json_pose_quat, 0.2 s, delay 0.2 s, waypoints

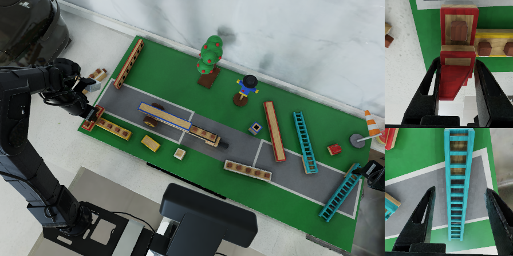R 394 -470 89, 7 -3 -100, -37 -93 0, 53. L 282 437 73, -2 -1 -100, -10 -99 1, 31. Camera 179 19 740, 27 10 -96, 35 -94 0
{"right": {"position": [0.394, -0.470, 0.089], "rotation": [0.007, 0.981, -0.190, 0.037], "gripper": 0.053}, "left": {"position": [0.282, 0.437, 0.073], "rotation": [0.006, 0.999, -0.051, -0.010], "gripper": 0.031}}

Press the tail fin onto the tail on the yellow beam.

{"right": {"position": [0.394, -0.469, 0.090], "gripper": 0.054}, "left": {"position": [0.280, 0.436, 0.068], "rotation": [0.007, 0.998, -0.054, -0.014], "gripper": 0.000}}
